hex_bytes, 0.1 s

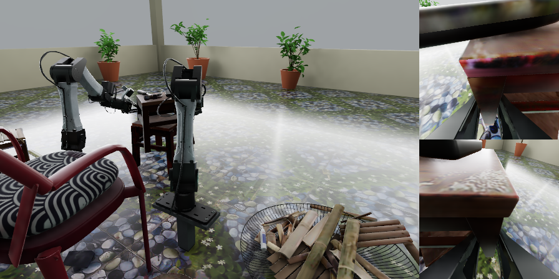R -117 350 1241, -31 43 85, 92 -10 39, 29. L -389 363 1357, 88 32 36, 38 2 -93, 29. Camera 661, 0 37 93, 100 0 0

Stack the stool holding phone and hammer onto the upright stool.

8048008058048107F5FFF7FD7FA7FA7FB8087F6FFF
